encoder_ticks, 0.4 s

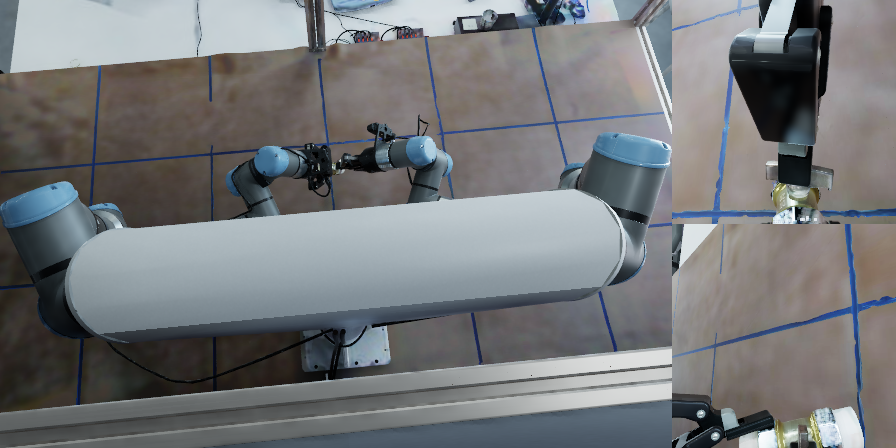R joints 31 -62 88 -26 106 90, 451 -34 135, 23 70 -68, 0 -69 -72, 7. L joints -29 -125 -94 -125 -101 16, 451 16 128, 26 -46 -85, -95 1 -30, 41. Camera -161 26 1499, 30 -2 -95, -10 -99 -1
2400,1342,3053,1756,3259,3069,7,1724,621,977,622,903,2233,41

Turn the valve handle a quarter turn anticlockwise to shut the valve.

2401,1341,3053,1756,3264,2855,0,1724,621,977,622,903,2233,1
